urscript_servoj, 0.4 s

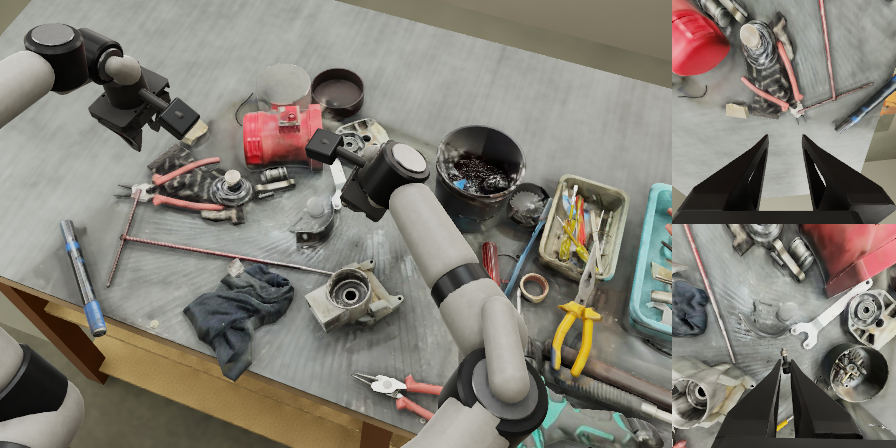R joints -74 25 -60 -80 19 44 -63, 541 -23 71, 7 35 -94, 99 -12 3, 11. L joints 20 151 40 -99 54 -4 -75, 505 304 137, -1 0 -100, -98 18 1, 41. Camera 4 -191 947, 48 18 -86, 35 -94 0
servoj([-1.2836, 0.4390, -1.0491, -1.4038, 0.3288, 0.7762, -1.1073]) # right
rq_move(224) # right
servoj([0.3476, 2.6289, 0.6983, -1.7304, 0.9449, -0.0710, -1.3096]) # left
rq_move(139) # left

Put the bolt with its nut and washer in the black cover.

servoj([-1.2810, 0.3622, -1.0682, -1.2848, 0.1369, 0.6901, -0.9738]) # right
rq_move(255) # right
rq_move(135) # left
